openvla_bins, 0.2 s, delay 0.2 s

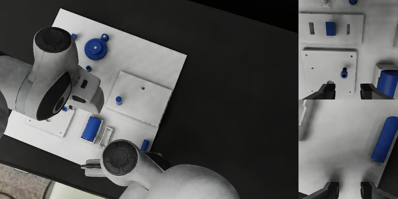R -56 186 1077, 0 26 97, 100 2 -1, 27. L -213 8 1052, -10 44 89, 94 34 -6, 31. Camera 1109, 0 -22 -98

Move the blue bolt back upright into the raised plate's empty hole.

128 128 128 128 128 128 93 129 128 131 127 127 128 96
